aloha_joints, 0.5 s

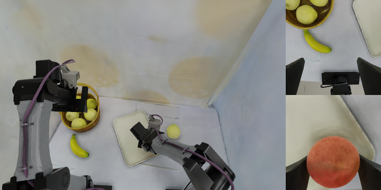R joints 46 91 48 -29 25 53, 239 -50 34, 50 -9 -86, -18 -98 0, 70. L joints 11 84 110 -87 6 10, 272 273 319, 49 0 -87, -1 -100 0, 87. Camera -60 -34 850, 62 4 -78, 5 -100 -1
[0.186, 1.469, 1.926, -1.523, 0.097, 0.174, 1.00, 0.798, 1.580, 0.832, -0.514, 0.434, 0.918, 0.80]

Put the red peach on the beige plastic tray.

[0.186, 1.469, 1.926, -1.523, 0.097, 0.174, 1.00, 0.801, 1.586, 0.838, -0.516, 0.437, 0.920, 1.00]
